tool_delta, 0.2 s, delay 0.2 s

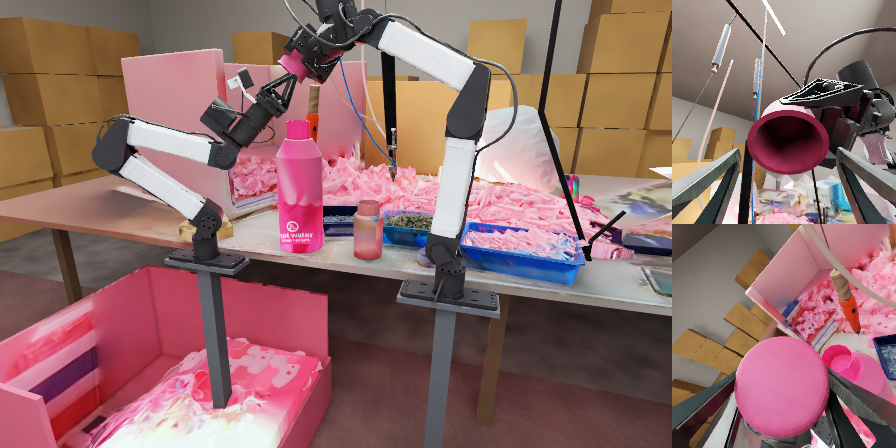R -87 -58 1017, -54 20 82, 69 67 29, 69. L -113 -20 1016, 66 -74 12, 23 4 -97, 96. Camera 447, 0 32 95, 100 0 0

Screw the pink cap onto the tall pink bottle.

R489518524488496476459 L480488451494489500500
